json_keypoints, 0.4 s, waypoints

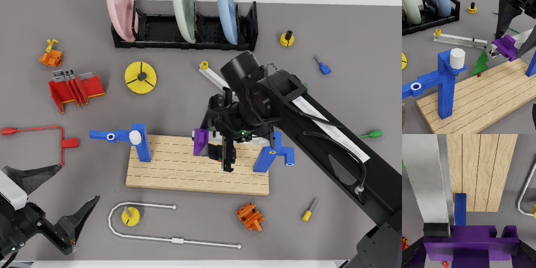R 295 -26 173, 3 50 -86, -100 5 0, 57. L 167 189 273, 70 -60 -38, -61 -78 11, 86. Camera -5 9 853, 42 -4 -91, 0 -100 4
{"right": {"points": [291.6, -86.3, 276.5, 333.1, -27.8, 172.9, 256.3, -24.2, 172.7]}, "left": {"points": [82.5, 260.6, 318.2, 134.7, 147.1, 278.2, 199.3, 230.1, 266.9]}}

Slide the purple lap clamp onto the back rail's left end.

{"right": {"points": [290.5, -96.3, 277.0, 310.8, -37.1, 173.0, 275.5, -35.3, 173.2]}, "left": {"points": [82.5, 260.6, 318.2, 134.6, 147.1, 278.1, 199.2, 230.1, 266.8]}}
